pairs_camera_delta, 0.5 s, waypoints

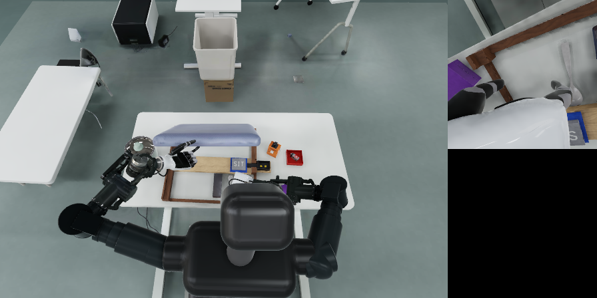R 85 200 1240, 25 45 86, -88 -27 40, 59, tips 9 145 168, 8 217 171, -6 152 121, -27 157 118, -48 161 114. L -118 -19 1017, 64 -76 15, 18 33 93, 61, tips 38 115 191, 41 188 195, 43 128 145, 61 132 143, 79 133 137. Camera 1241, -1 -50 -86

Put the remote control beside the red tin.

R: position x=-114 y=-7 z=+25 rotation rx=+5.6 ry=-17.9 rz=-8.1 grip=+6 thumb thumb_x=+0 thumb_y=+1 thumb_z=+0 index index_x=+0 index_y=+0 index_z=+0 little little_x=+0 little_y=+0 little_z=+0 | L: position x=+0 y=+0 z=+0 rotation rx=-0.3 ry=-0.4 rz=+0.2 grip=+4 index index_x=+0 index_y=-1 index_z=+0
